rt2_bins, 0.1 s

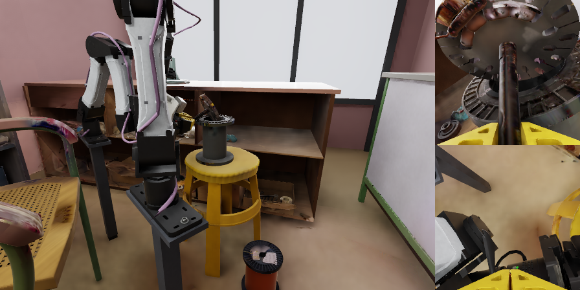R 164 36 266, -1 47 -88, 93 -32 -18, 0. L 267 -13 165, 100 -8 -1, -8 -93 -37, 14. Camera -163 -687 346, 60 73 -33, 77 -64 0

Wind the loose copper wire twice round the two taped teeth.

0 130 119 132 135 120 119 255 128 128 128 129 128 128 255
